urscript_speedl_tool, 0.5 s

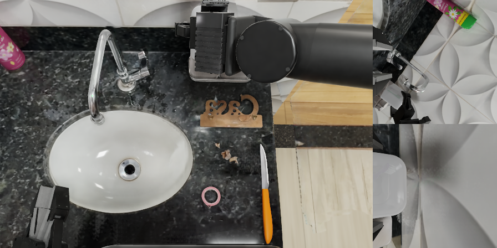R 48 580 413, 4 77 64, 100 -2 -4, 93. L -233 584 74, 12 -2 99, 79 -60 -11, 35. Camera 757, 0 94 33, 100 0 0

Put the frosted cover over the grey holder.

speedl(in_tool([-0.002, 0.000, -0.012, 0.01, 0.00, 0.00]), a=5) # right
rq_move(29) # right
speedl(in_tool([0.000, 0.000, 0.000, 0.00, 0.00, 0.00]), a=5) # left
rq_move(169) # left
